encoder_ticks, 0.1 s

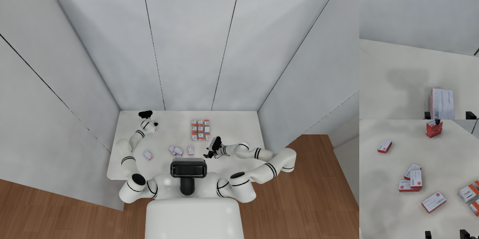R joints 29 55 -142 -118 -107 -33 173, 290 -149 158, 26 48 -84, 88 -47 0, 49. L joints -54 -93 130 49 133 50 -229, 550 257 86, 49 7 -87, 16 -99 1, 58. Camera -159 16 1396, 50 2 -87, -1 -100 -2
2383,2673,432,707,826,1669,4018,49,1431,989,3529,2608,3559,2615,-555,58

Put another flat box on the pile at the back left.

2383,2673,432,707,826,1669,4018,50,1471,1015,3545,2755,3641,2700,-712,59
